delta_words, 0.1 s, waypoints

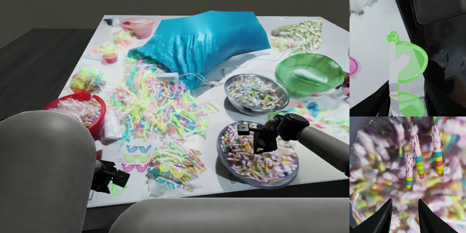R 340 601 404, -9 100 2, 26 0 96, 32. L -238 638 263, 16 99 -5, -26 0 -97, 39. Base. Camera 757, 0 71 70, 100 0 0

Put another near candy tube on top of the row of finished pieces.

R right 5 tipaway 0 open 2 L right 0 tipaway 1 tipright 1 close 6 B500500500
